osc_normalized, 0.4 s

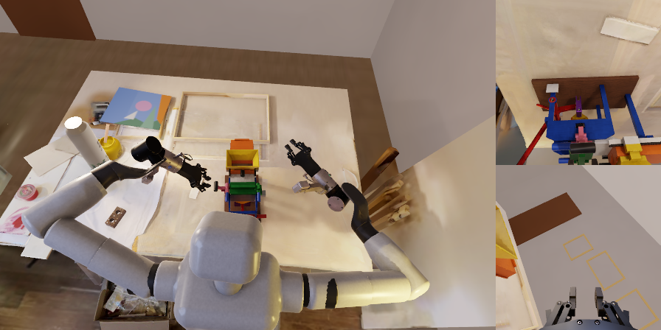R 497 -173 297, 66 70 28, 12 -47 88, 24. L 369 123 218, 6 -64 -77, 100 9 1, 23. Camera -195 -36 1152, 57 1 -82, 6 -100 3

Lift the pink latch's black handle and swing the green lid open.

[0.000, 0.000, 0.000, 0.000, 0.000, 0.000, 0.29, 0.012, -0.028, -0.037, -0.001, 0.001, 0.004, -0.58]
